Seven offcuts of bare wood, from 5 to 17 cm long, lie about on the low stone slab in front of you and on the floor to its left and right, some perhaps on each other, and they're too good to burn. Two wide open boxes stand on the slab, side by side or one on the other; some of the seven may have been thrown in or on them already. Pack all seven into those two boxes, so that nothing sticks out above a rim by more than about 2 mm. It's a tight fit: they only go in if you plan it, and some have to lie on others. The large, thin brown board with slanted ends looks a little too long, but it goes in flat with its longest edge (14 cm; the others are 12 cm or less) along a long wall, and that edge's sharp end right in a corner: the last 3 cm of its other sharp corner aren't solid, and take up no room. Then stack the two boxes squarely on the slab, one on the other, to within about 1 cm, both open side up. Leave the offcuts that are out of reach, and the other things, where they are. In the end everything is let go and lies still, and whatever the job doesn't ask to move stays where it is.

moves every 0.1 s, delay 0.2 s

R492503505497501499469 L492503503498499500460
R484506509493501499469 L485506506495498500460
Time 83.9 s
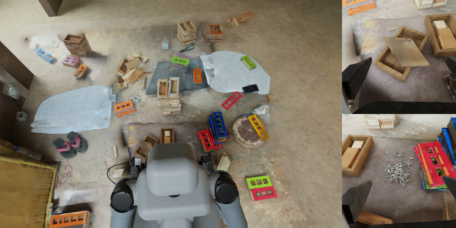C561 R547842354484559579598501520102e579766216 L439839349505557582600501493101e427766204

R465508521488502499476 L469511514491496501460e480517520
R454512529484504497493e476557551 L457515519488494501472e474524530
R441510538482504498500e553556622 L445516524485493502484
R438514538479504498500 L442519525484492501493
R439525535472503494500e547535691 L438518529484492500500
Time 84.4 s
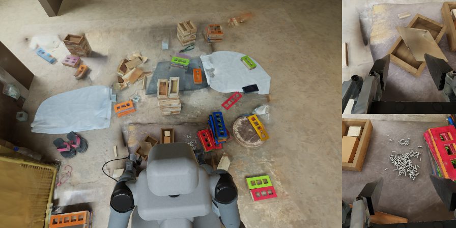C561 R530848364489576565599504512071e575781235 L423847354499573568600500501046e415771216

R432532536467502491500e501528695 L438521527483493500500e379466580
R431534540463502489500e463516689 L434526524480493500500e392455589
R430532546462502488500e434501676 L426528524478491500500e415452594
R432525549465502489500e419485654 L421526526479491501500e439452593
R437519550470502492500e416469629 L425523526481492501500
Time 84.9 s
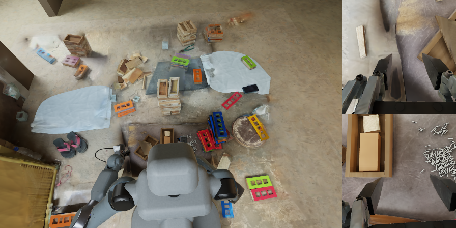C561 R502860375492595531600507504071e576792288 L397858366497590543599496515045e382765248

R461512541481503494500e440467582 L440528520484493499500
R485512524489503495500 L446530518487493499500
R498510509495502497500 L463527510492496500500
R500504502e504489515 L476520506496498502500
R502501500e509491512 L492513500
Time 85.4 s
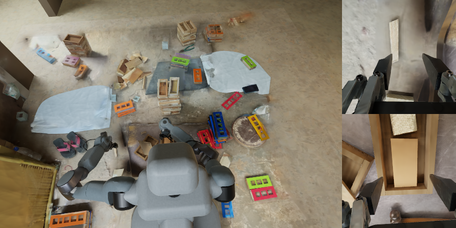C561 R482866389500600500600500500071e551784329 L371871376496598519596499526045e367750282

R504499504 L499505500
hold
hold
hold
hold
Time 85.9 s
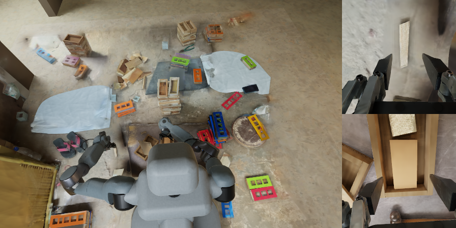C561 R483866390500600500600500499071e552782332 L369874376496598517596500527045e367750287

hold
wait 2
R500506501
R500512501
R501522500e502493509
R501529499e501491511
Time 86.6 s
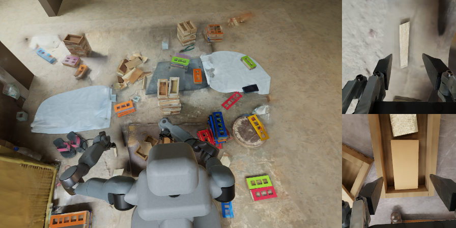C561 R483868390500600501600500499071e552782332 L369874376496598517596500527045e367750287

R506526501
R506521500
R500515500
R500514499e500490512
R501509499e502490512
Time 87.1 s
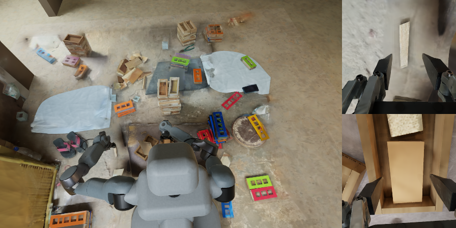C561 R482879390500600501600500499071e551780335 L369874376496598517596500527045e367750287

R506503503
R503501501
hold
hold
R500500500500500500460
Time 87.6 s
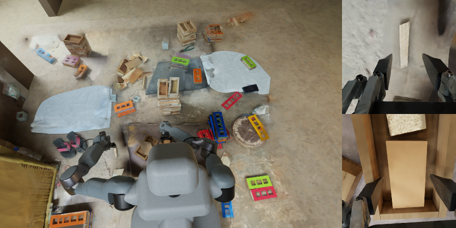C561 R482881390500600500600500499071e551778337 L369874376496598517596500527045e367750287

R500500500500500500460
R500500500500500500460
R500500500500500500460
R500500500500500500460
R500500500500500500460
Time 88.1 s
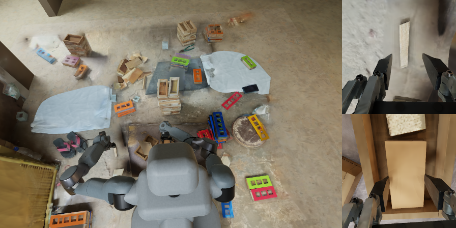C561 R483881390500600500600500499052e552778337 L369874376496598517596500527045e367750287

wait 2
R503498500
R505497500
R507498500
R506499499e511488512
R506501498e510485515
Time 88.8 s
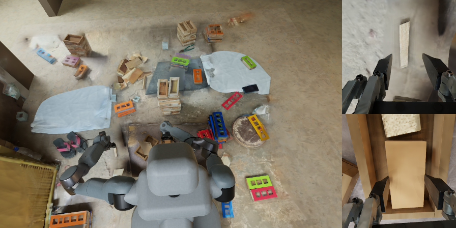C561 R485880390500600501600500499052e553777338 L369874376496598517596500527045e367750287

R508501503
R503501501
hold
hold
hold
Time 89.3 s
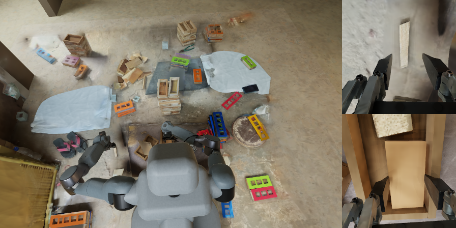C561 R487881390500600500600500499052e556774341 L369874376496598517596500527045e368750287

R499499500500500500514 L500499500
hold
R499492500 L499507501
R500486500500500500495e508486512 L499515501e502498511
R500474501500500500491e513481515 L498529500500501500500e507504517
R502465504501499499493 L495538500
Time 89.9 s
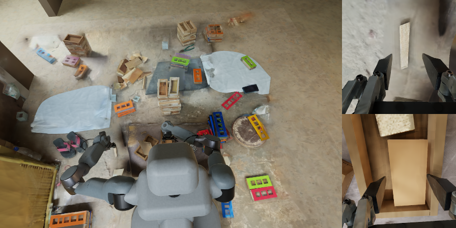C561 R486879389499600499600501499062e558772342 L369877376496598517596499527045e369752289

R498469501 L496537499
R497477500 L496531498
R498489500e505484511 L495522498
R499496501e503483513 L496518497e506503511
R502499503 L497509499e502499508
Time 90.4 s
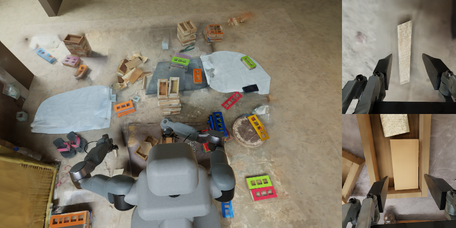C561 R486866389499600499600501499056e562766346 L369893377496598517597499526045e373757296

L497502499
hold
hold
hold
L499500500500501500460
L500500500500501500460
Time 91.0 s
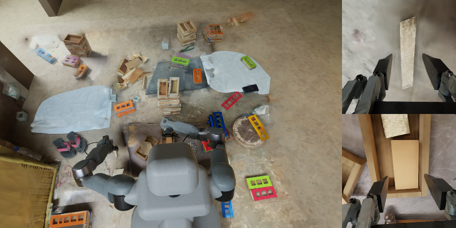C561 R486866390500600500600500500056e562763349 L368895376496598517597500526045e375757298

L499500500500500501468
L500500500500500501482
L502500500500500500482
L501500500500500500482
R500500500
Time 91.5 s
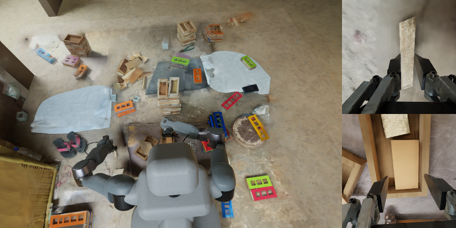C561 R486866390500600500600500499056e564763349 L368895376495598517597500526020e374757298

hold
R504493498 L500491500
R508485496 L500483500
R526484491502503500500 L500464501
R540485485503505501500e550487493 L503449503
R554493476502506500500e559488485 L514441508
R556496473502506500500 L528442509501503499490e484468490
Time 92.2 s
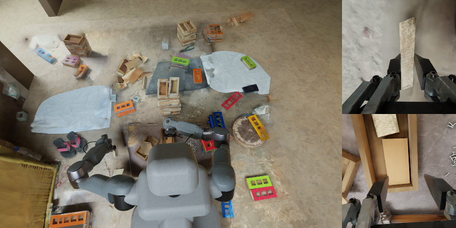C561 R497861387500600502600500494056e575760346 L366882375494599516596502527020e370751295

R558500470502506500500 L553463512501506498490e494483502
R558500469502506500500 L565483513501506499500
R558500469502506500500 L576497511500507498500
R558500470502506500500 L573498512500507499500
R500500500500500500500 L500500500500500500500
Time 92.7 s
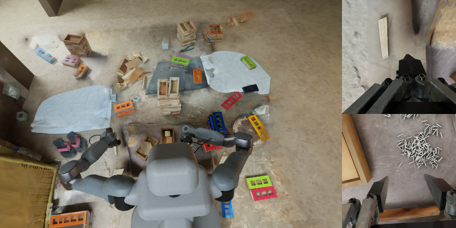C561 R528860375501600507598500481056e601755336 L390866380496598517598500520000e366744293

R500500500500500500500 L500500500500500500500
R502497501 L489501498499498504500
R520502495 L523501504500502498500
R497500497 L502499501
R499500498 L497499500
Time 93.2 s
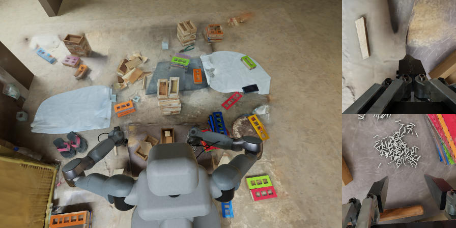C561 R535860373502600508598500478056e609752330 L397866381497598517598500518000e368747296

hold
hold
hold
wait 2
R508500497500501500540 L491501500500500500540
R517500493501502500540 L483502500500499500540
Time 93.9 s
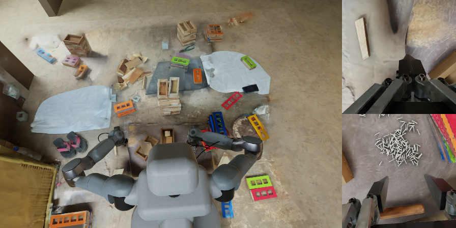C561 R534860373502600508598500479056e611751328 L396866381496598517598501519000e368746296

R534500486501504499537 L462504499500498500536
R544500479501505500518 L450505498500497500516e493486496
R555501474502507499507 L439509497500496501505e494487498
R559501471502507499500 L442512498500496501500
R559501469501507499500e530475454 L460516497500497500500
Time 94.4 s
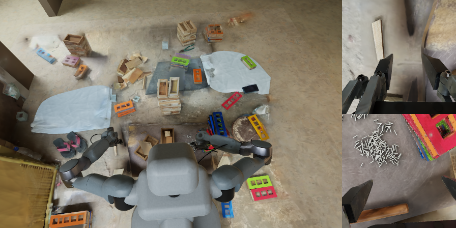C561 R553860366503599511596500471101e620744317 L379868381497598518598500521043e367744295

R560501470502507499500e526473454 L476517498
R559500471502507499500 L493512498
R561500471501508499500 L498505498e501494508
R560505472502507499500 Le499491508
R561511471502507498500
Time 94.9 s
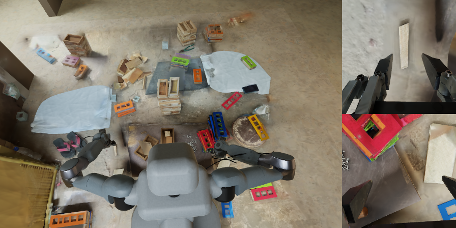C561 R583860352505599514591501459101e633731298 L368874380496598518597499523043e367743296

R546528476500506498500
R534541484500504499500
R517538491
R512528494 Le500491508
R503514500 Le500492508
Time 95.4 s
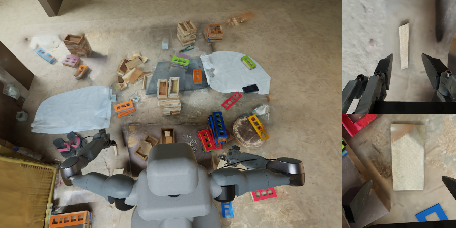C561 R603873343508598516587501451101e635725292 L368874380496598518597500523043e367741298

R502505499 L498499501
hold
hold
hold
hold
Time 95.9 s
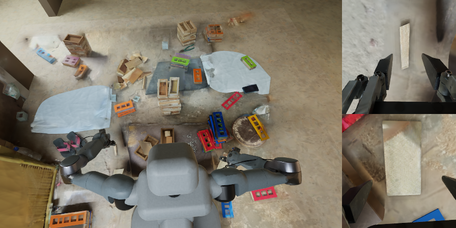C561 R604877343508598516587501451101e635728293 L368874380496598518597500523043e367740299

hold
hold
hold
L500509500
L500517500
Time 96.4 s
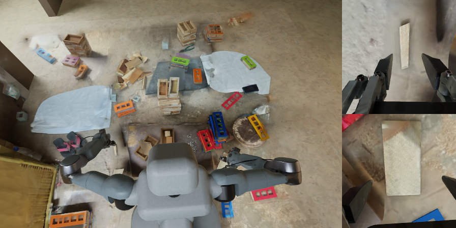C561 R604877343508598516587501451101e635728293 L368874380496598518597500523043e368741300

L499533496
L497544496
L497542494
L494533495
L493523497
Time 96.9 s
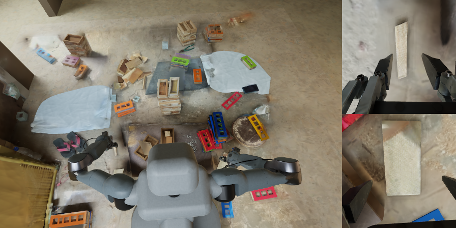C561 R604877343508598516587501451101e635729293 L370889381497598518597498523043e372747305

L495519497
L496510498e507504508
L496504498e503499505
L496500500
hold
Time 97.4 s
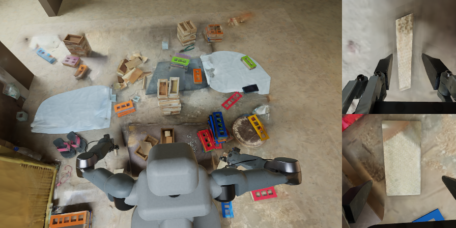C561 R604877343508598516587501451101e635729293 L368897380496598518597499523043e377753309

hold
hold
hold
L500500500500499500460
L500500500500499500460
L500500500500500500469
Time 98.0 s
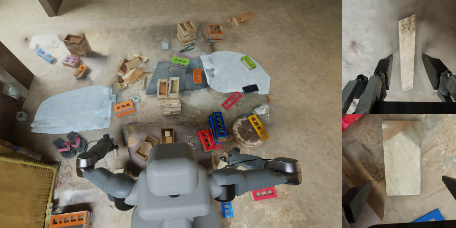C561 R604877343508598516587501451101e635729293 L368897380496598518597500524032e377753309

L501500499500500500481
L501500499500500500481
L500500499500500500481
hold
hold
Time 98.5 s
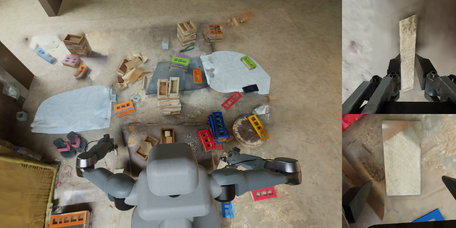C561 R604877343508598516587501451101e635729293 L368897380496598518597500524020e376752309

L500492500
L500483500
L501466502
L504453503
L512443505
L520440506
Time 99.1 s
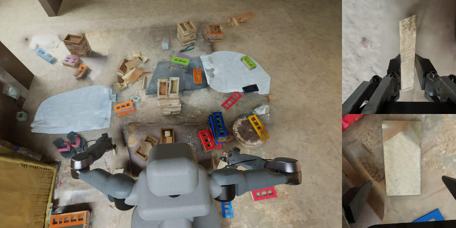C561 R604877343508598516587501451101e635729293 L366885379495598517597501525020e372746305

L544457510501504498490
L562476512501505499490
L575492509500506498490
L573497510500506499490
L569499510500505499490
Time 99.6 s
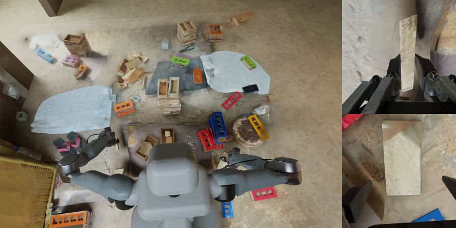C561 R604877343508598516587501451101e635729293 L386868383496598518598500521020e367738302

L570499510500505499490
L567498510500505500490
L568498510500506499490
L568498511501505499490
L566499510501505500490
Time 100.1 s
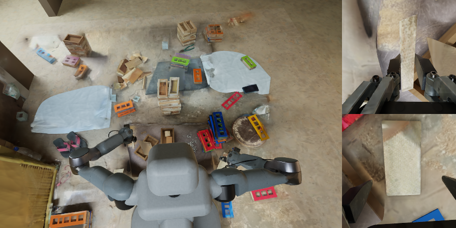C561 R604877343508598516587501451101e635729293 L420868387498599517599500512020e376745314

L568499509500505499490
L566500509500505499490
L564500510501504500490
L564500510500504500490
L559503509500504500490
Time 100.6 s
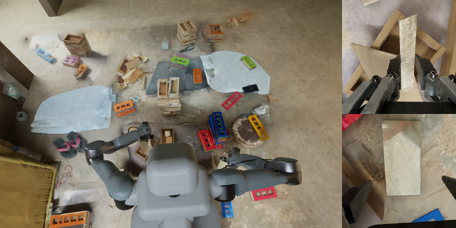C561 R604877343508598516587501451101e635729293 L453867392500598518600500504020e391752327

L551505509500503501490
L531511506
L517514503500501500490
L501511502
L500504500
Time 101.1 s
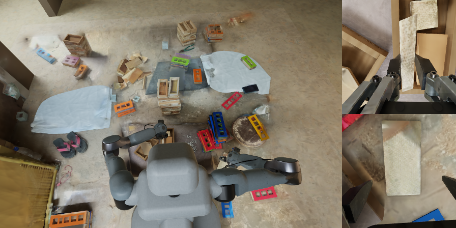C561 R604877343508598516587501451101e635729293 L476871395501598518600499500020e407758336

hold
hold
L501501498
L502501495
L503501494
L502502493
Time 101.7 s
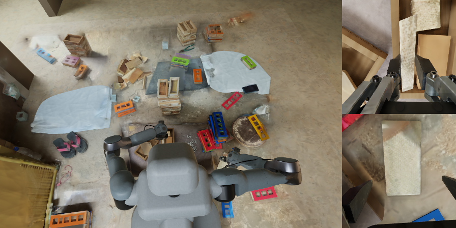C561 R604877343508598516587501451101e635729293 L476872395501598518600499500020e408759336

L501502493
L501502493e500496502
L501501494e501496503
L502500495
L503501494
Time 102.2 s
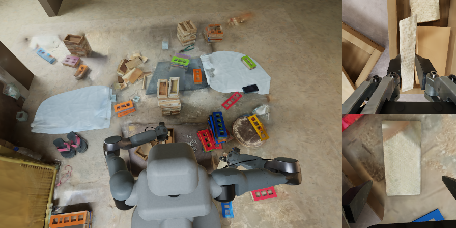C561 R604877343508598516587501451101e635729293 L477873392500598518600500500020e408759335

L501504495
L500507496
L500506498
L500506499
L500506500
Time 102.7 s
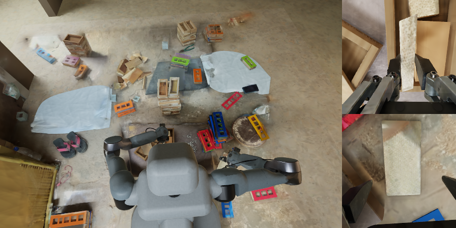C561 R604877343508598516587501451101e635729293 L478874390501598518600499500020e408759335

L500506499
L500507500
L500508500
L499507500
L499507499
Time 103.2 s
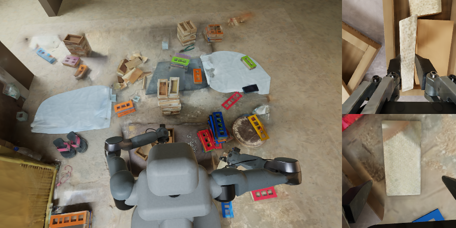C561 R604877343508598516587501451101e635729293 L478877390501598518600499500020e409761335

L500507500
L500506499
L500506500
L500506500
L500506500
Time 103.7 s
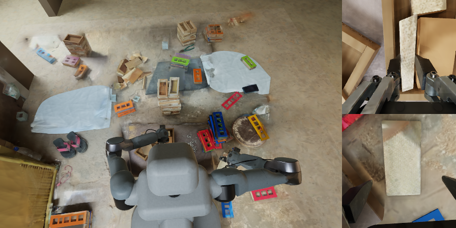C561 R604877343508598516587501451101e635729293 L478880390501598518600499500020e410762335

L500505500
L500503500
hold
hold
hold
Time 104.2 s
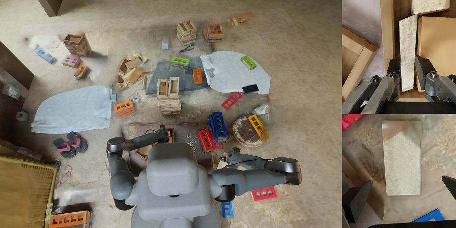C561 R604877343508598516587501451101e635729293 L478882390501598518600500500020e411762335

L501500500499500500514
L501499500499500500506
L500492500
L500485500
L496471499500498500500
L492461497500497500500
L475464492501492499500
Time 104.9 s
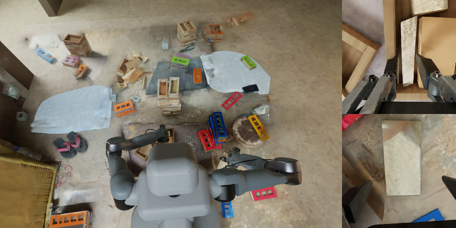C561 R604877343508598516587501451101e635729293 L477877389499599517600500501026e407760334

L460472485501486499500
L447483479499483500500
L450488478499484499500e461499464
L453492480500485500500e466501464
L459494481500486500500
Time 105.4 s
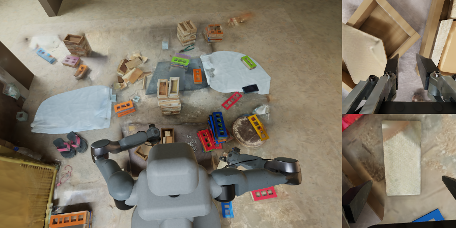C561 R604877343508598516587501451101e635729293 L455864383495598517597500525026e391754325

L474495487500491499500
L481496491500494499500
L493498495499497499500
L499499498
hold
